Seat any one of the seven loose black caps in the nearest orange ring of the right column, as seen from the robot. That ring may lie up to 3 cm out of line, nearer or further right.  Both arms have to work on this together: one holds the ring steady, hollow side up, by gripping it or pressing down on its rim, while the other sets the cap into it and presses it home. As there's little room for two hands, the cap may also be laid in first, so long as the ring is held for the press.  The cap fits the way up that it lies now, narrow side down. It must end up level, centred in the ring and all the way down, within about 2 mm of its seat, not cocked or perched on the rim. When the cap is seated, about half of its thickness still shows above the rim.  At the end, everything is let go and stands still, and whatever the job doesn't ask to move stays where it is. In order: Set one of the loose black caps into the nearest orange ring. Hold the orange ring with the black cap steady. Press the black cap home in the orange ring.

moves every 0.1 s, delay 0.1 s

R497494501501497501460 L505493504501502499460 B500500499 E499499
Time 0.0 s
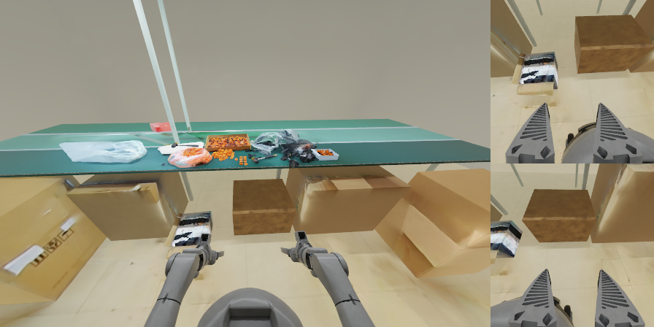C532 R569713350504585552600495501119e554607231 L454715349498589546600504497119e439607233 E500533

R493488502502494502460 L510486509502504499460
R486477502504490503460 L518474516504508498460
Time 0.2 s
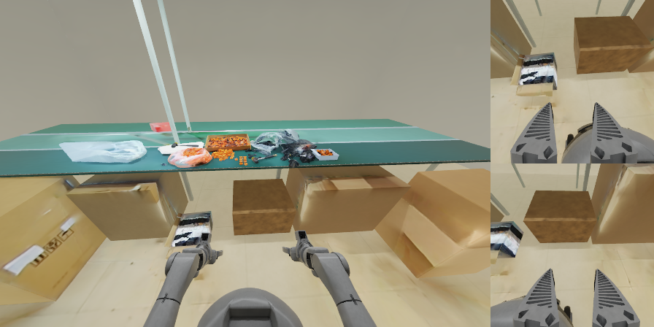C532 R569711351502584554600495503089e555607230 L455714350499589546600503496088e439607233 E500533

R480470502505486504460 L524466522506511498460
R480468503506484505466 L524461526506511498464
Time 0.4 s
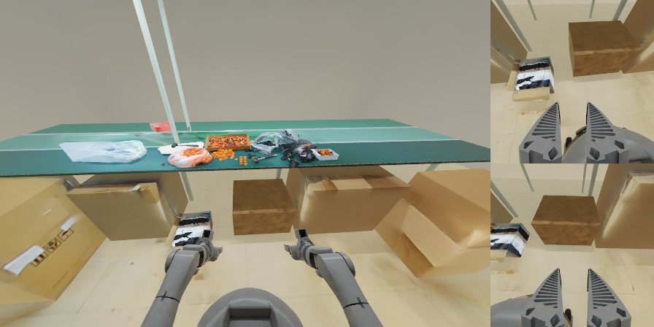C532 R565706352496582556599498511056e559607228 L460708353504587549599502489055e437607234 E500533

R481468503506484504489 L524461526506511498488
R481466504507484504500 L525460527506512497500
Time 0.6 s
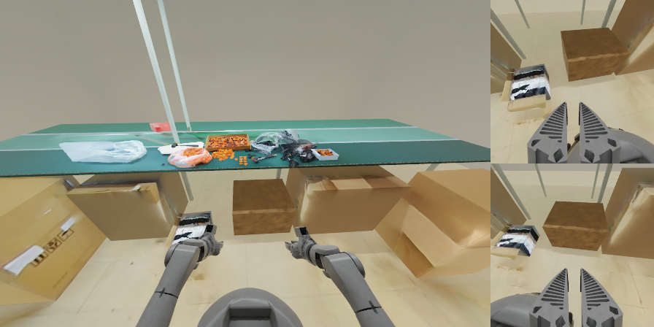C532 R561700353487580559598500521031e565607225 L465701358509585552598501482030e434607236 E500533

R479465504507484505500 L525460526506512497500
R481465505506484505500 L524460526507511498500
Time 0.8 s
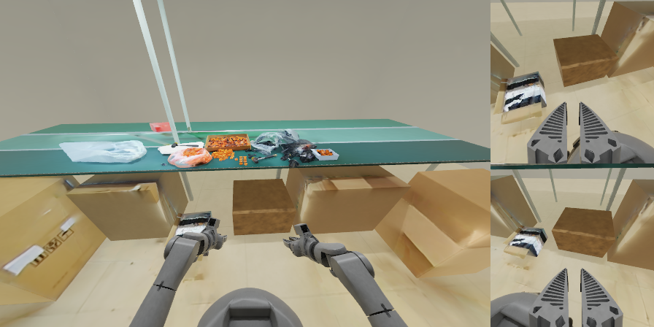C532 R557693354477576560595502532032e571606223 L471693363516583554596499473030e431606239 E500533

R484465506507485504500 L525460526507511498500
R483464507507485504500 L526460526506512497500
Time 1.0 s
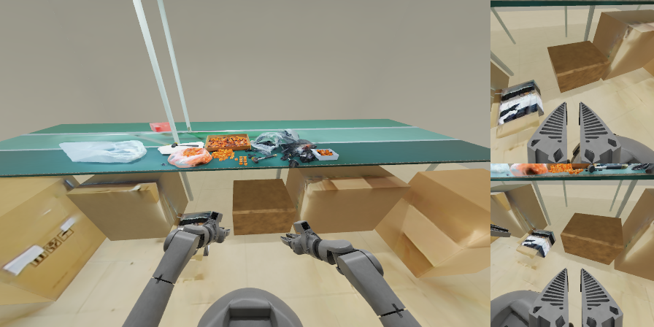C532 R553686355468573560590504542032e577605223 L476685368521580557594499466030e428605242 E500533

R482464506507485504500 L525459527506512498500
R483463507507485504500 L524459527507511498500
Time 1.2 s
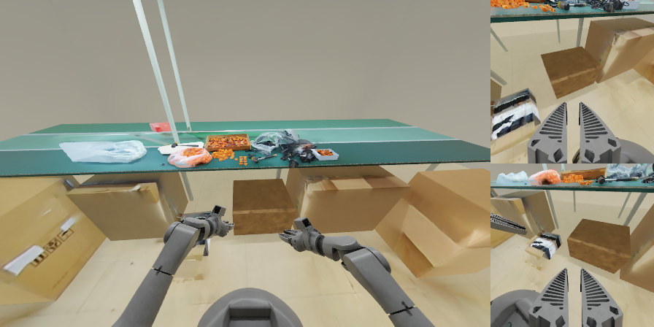C532 R549680356460569560585505552032e582604223 L482678372528577557591498458030e426604247 E500533

R482461509508484505500 L525459527507511498500
R482461510508484505500 L525458528507512497500
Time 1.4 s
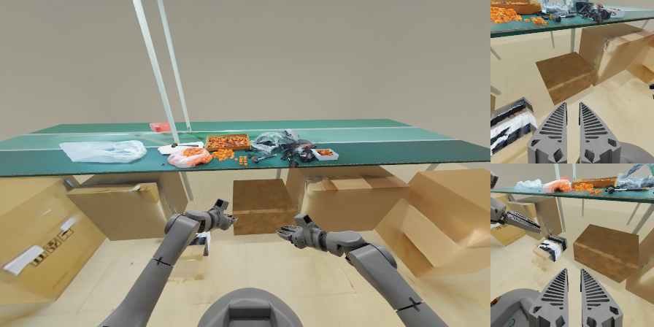C532 R545673356451565558579505561032e587603225 L487671377534574558587499451030e423603252 E500533

R484463510507485504500 L525457529507512497500
R483462510507485504500 L524459528507511498500
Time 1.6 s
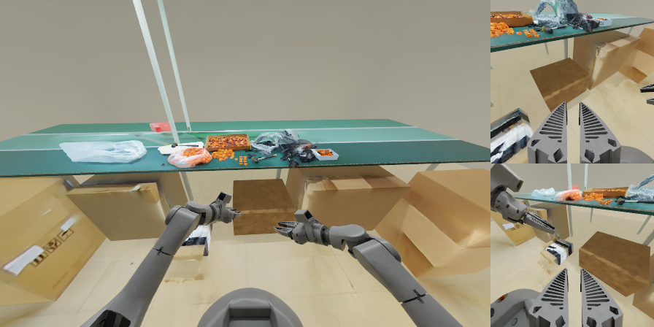C532 R540666358442561555571505570032e591602228 L493662382540571558583499444030e421601258 E500533

R483462510508485505500 L525459528507511498500
R483462509508485505500 L525458528507511497500
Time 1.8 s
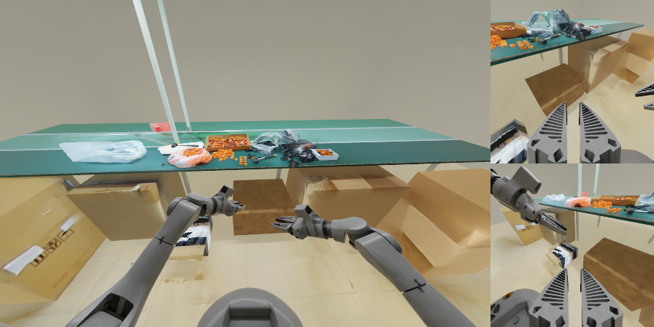C532 R537659359435556551564504577032e594601232 L498655386546568558578500437030e420599264 E500533

R482462509507485505500 L525458528507511497500
R483467507506487504500 L522463524506510498500
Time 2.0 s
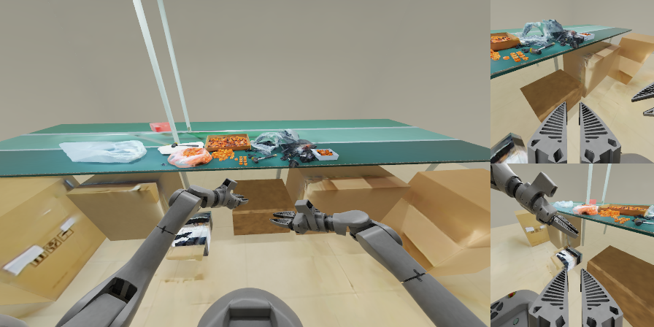C532 R533652360428552546555502583032e596601236 L504647391552564556573501432030e419596270 E500533

R486471507506489503500 L518468522505508498500
R490480504504492502500 L511478515504506499500
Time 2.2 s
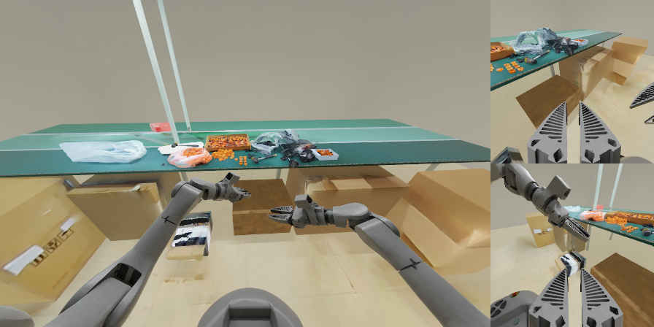C532 R530646362423548542548500588032e597600241 L508641395557561555568502427030e418593275 E500533

R493486504503495502500 L507486510503504499500
R496493502501497501500 L503493504
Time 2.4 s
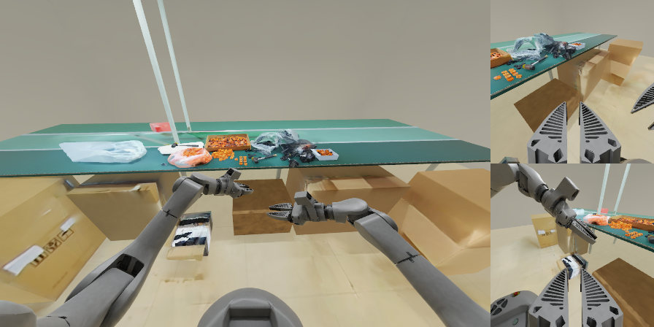C532 R529643362421547539544498590032e598600244 L510637398559559554566504425030e418591278 E500533

R497496500 L502497502
R498498500
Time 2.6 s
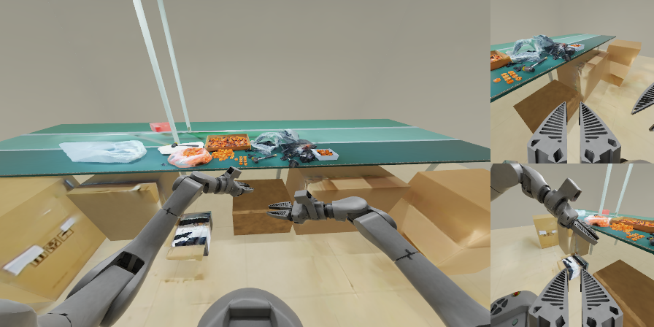C532 R529642363420546539542498591032e598600245 L510636399560559554565504424030e418591279 E500533

R498499499
R498499499 L501499499
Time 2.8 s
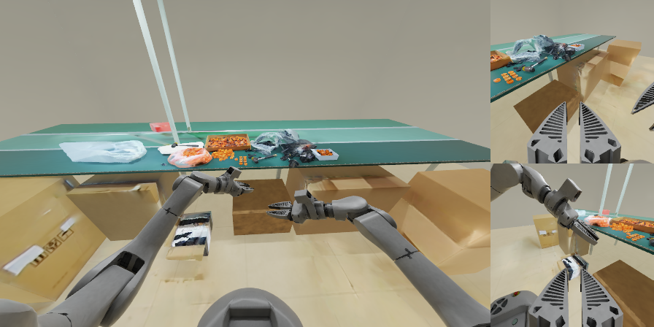C532 R529642363420546539542498591032e598600245 L510636399560559554565504424030e418591279 E500533

R498498499 L501499499
R498499499
hold
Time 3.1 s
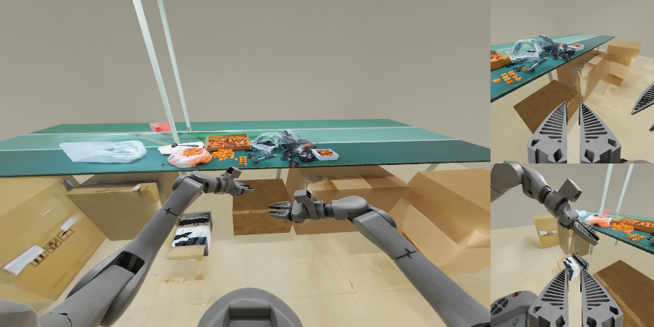C532 R528642363420546538542498591032e598600245 L511636399560559554565504424030e418591280 E500533

hold
B505500500
B510500500
B515500500
B519501500
B521501500
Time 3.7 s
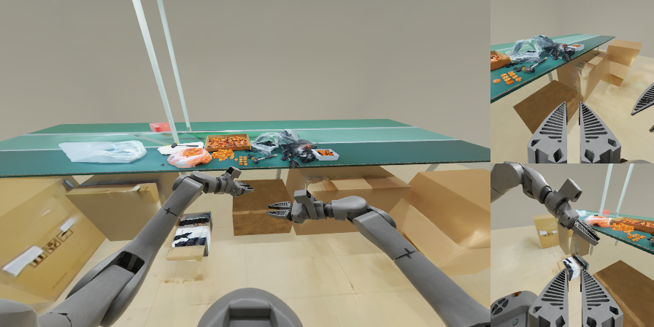C532 R528642363420546538542498591032e598600246 L511636399560559554565504424030e418591280 E500533

B521501500
B521501500
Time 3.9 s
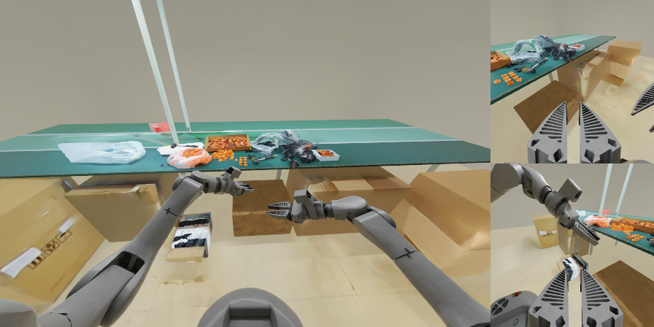C533 R528644359420546538542498591032e597602242 L510638395560559554565504424030e418593276 E500533

B521501499
B521502500
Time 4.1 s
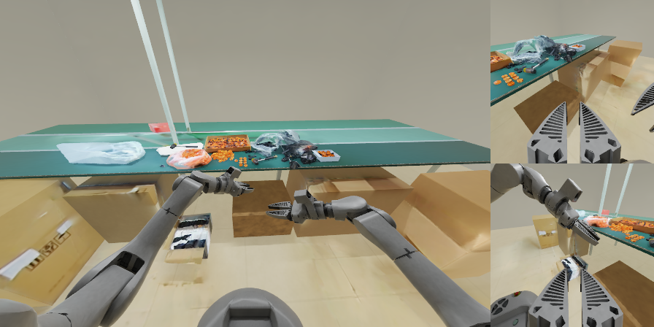C533 R526643361419546537541498591032e597601243 L508637396560559555565504424030e417592276 E500533

B522502500
B522502500
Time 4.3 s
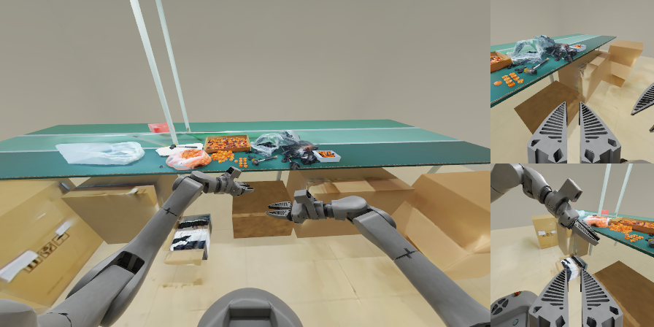C532 R522641365420546538542498591032e592598248 L505635401560559554565504424030e413590282 E500533

B522502500
B522502500
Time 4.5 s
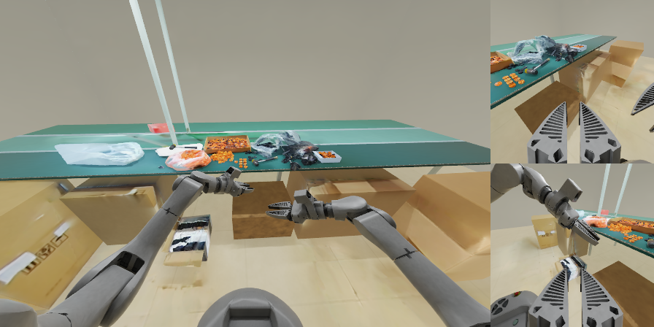C533 R528643358419546538541498591032e598601241 L510637394560559555565504424030e419592274 E500533

B522502500
B522502500
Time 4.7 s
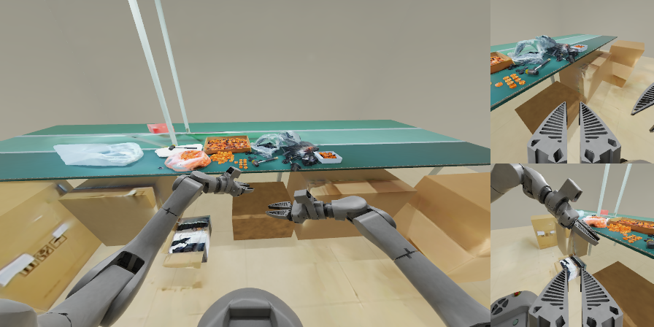C533 R527645365419546537541498591032e598603248 L509639401560559555565504424030e418594281 E500533

B522502500
B522502500
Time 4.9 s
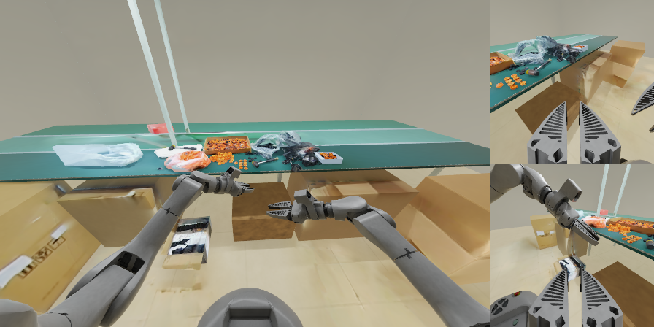C533 R527642364420546538542498591032e597600246 L510636400560559554565504424030e417591281 E500533

B521502500
B521502500
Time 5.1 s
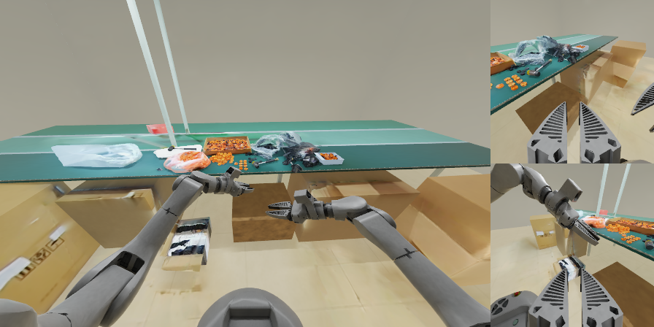C533 R524643364419546536540498592032e597601248 L506637399559559556566504425030e417592278 E500533

B521502500
B522502500
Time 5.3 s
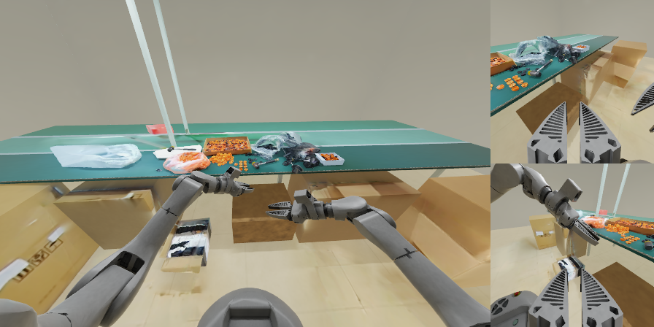C533 R526641361419546538541498591032e596599244 L508635397560559555565504424030e417590277 E500533

B522502500
B522502500
